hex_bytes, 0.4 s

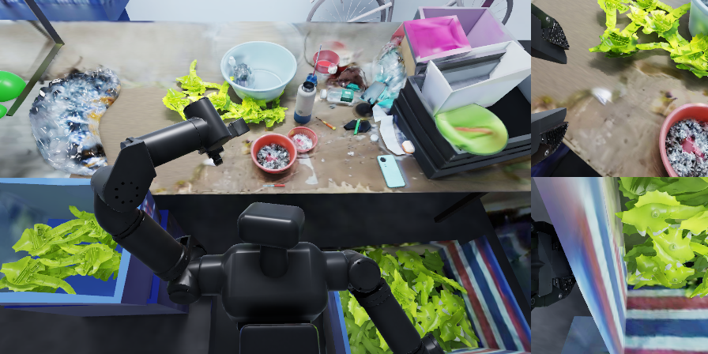R 765 1367 -140, 61 79 5, 79 -61 3, 0. L -191 856 598, -20 87 44, 50 48 -72, 59. Camera 1073, 2 87 49, 100 -2 0

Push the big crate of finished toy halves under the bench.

8A97EE7EA7F687780AFEC8008008008008008004A5
